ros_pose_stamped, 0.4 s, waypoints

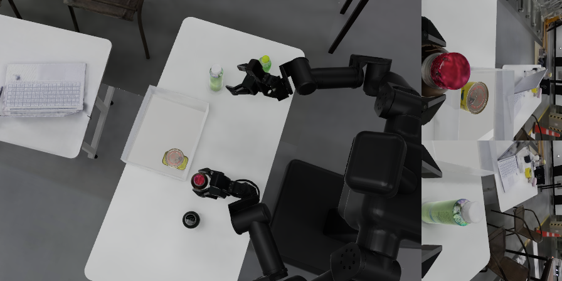R 531 -309 170, 86 -14 -50, -16 -99 -1, 88. L 524 110 114, 87 3 -50, 4 -100 1, 66. Camera 410 282 1540, 8 -23 -97, -94 -33 0
right_pose: {position: {x: 0.5308, y: -0.3087, z: 0.1698}, orientation: {x: 0.862, y: -0.071, z: 0.500, w: 0.037}}
right_gripper: {position: 0.0882}
left_pose: {position: {x: 0.5238, y: 0.1095, z: 0.1139}, orientation: {x: -0.866, y: -0.020, z: -0.500, w: 0.008}}
left_gripper: {position: 0.0658}

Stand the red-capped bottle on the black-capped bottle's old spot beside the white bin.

right_pose: {position: {x: 0.5308, y: -0.3086, z: 0.1698}, orientation: {x: 0.862, y: -0.071, z: 0.500, w: 0.038}}
right_gripper: {position: 0.0881}
left_pose: {position: {x: 0.5187, y: 0.0556, z: 0.1077}, orientation: {x: -0.860, y: 0.108, z: -0.494, w: -0.061}}
left_gripper: {position: 0.0248}
